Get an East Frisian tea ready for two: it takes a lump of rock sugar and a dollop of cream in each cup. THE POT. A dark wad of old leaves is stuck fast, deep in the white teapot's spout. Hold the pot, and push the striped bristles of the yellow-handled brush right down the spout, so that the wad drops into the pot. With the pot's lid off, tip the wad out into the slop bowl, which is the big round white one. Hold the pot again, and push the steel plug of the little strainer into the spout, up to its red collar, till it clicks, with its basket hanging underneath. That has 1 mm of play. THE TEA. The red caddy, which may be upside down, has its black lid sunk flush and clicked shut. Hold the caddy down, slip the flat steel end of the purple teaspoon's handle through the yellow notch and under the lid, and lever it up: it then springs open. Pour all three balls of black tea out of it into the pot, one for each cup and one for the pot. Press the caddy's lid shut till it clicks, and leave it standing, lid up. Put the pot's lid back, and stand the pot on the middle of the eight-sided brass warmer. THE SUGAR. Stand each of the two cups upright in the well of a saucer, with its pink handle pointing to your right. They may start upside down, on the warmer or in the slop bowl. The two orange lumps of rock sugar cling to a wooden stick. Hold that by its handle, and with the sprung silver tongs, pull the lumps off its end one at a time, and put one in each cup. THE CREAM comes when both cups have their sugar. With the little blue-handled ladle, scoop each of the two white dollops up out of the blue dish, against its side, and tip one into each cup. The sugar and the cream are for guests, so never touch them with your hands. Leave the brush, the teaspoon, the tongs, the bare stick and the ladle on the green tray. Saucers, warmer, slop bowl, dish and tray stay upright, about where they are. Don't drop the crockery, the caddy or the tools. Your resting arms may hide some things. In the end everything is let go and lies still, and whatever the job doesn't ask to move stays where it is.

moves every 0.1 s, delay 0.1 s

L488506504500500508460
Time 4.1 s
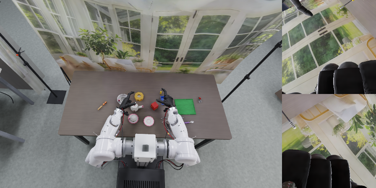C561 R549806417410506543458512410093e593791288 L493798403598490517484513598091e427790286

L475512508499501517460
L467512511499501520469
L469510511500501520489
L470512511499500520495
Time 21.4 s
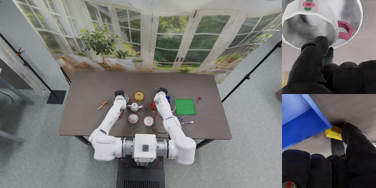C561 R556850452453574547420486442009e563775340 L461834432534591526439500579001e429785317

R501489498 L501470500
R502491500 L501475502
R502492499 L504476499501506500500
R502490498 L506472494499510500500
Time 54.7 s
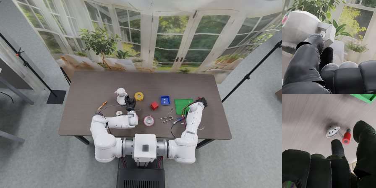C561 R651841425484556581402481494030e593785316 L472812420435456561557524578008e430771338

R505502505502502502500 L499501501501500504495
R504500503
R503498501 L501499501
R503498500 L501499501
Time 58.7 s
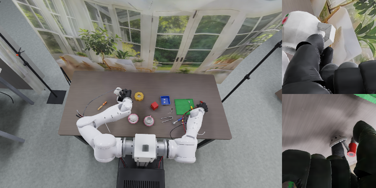C561 R653848415484553583402480494030e593788309 L462801425427549548554497584008e410761332

R499502483 L488493504495496483495
R498502486 L488496503494496483495e490498489
R498502490 L489498503494497482495
R498497496 L490500501494496482495
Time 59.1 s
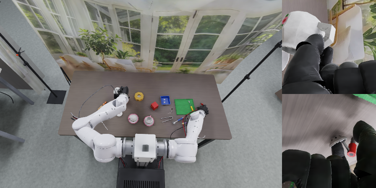C561 R654848410484553583402480494030e593790302 L459799427441570540549492587008e406759328

R499492500 L492501500494496482495
R500483503 L496504499494496482495
R502477503 L497505498494496483495
R504482507494500496500 L500508496494496483495
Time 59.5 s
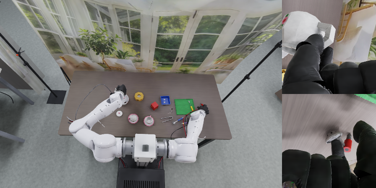C561 R653844409484553583402479495030e593790301 L458799426460587530542488590008e403758325

R506491510487499493500 L501509496494496483495
R503494515485498492500 L503511494493496482495
R504495515485499492500 L503511494493496482495
R504495516485499492500 L504512493494496483495
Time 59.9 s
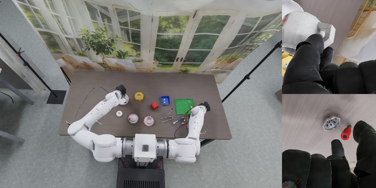C561 R656841412489569572401487497030e598786307 L460803424483596520535486593008e401759322

R504495516485499492500 L505512493494496483495
R504494515485499492500 L507513492493497483495
R504495515484499492500 L507512492493496482495
R503496511491499495500 L509513491493496482495
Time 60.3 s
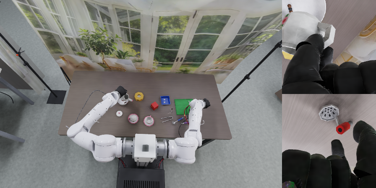C561 R657840417497584554400498498030e600780319 L464807421508599511527487595008e401760319

R501496506 L510514490493496483495
L512516489493496483495
L513517489493496482495
L515521489493498483495
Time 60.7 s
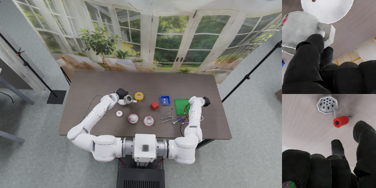C561 R658839419499586550400500498030e600777324 L469811417533594503520490597008e401764315

L517524490493499485495
L518525490493499485495
Re494503502 L518525490493499485495
Re493503502 L517524490493499487495
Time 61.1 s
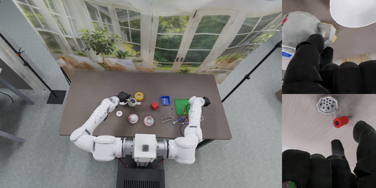C561 R658839419500587550400501498030e600777324 L477819414554584495517494598008e405769313

R497503500 L515520491494500489495
R498502500 L512516493495500491495
L506516495497499494495
L503515496498500497495
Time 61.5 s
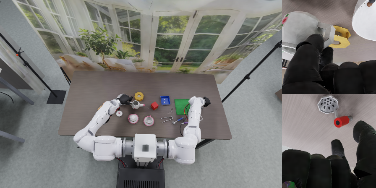C561 R658839419499587550400501498030e599778324 L482825411565575490516498599008e408773313

L502515496498500498495
L502512498
L502510497
L502510497498500499495
